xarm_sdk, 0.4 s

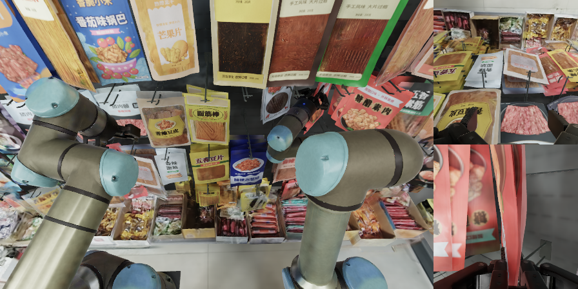R 601 -325 1205, 76 -65 9, 65 76 0, 12. L 373 375 1213, 49 2 -87, 0 100 2, 87. Camera -113 68 1718, 66 1 -75, -2 -100 -3
right.set_servo_cartesian([600.7, -325.1, 1204.8, -0.8, 84.6, -41.4])
right.set_gripper_position(112)
left.set_servo_cartesian([372.5, 374.8, 1212.8, 178.9, 29.1, 179.7])
left.set_gripper_position(849)

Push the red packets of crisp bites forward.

right.set_servo_cartesian([568.1, -318.5, 1208.8, 35.5, 82.5, -5.4])
right.set_gripper_position(257)
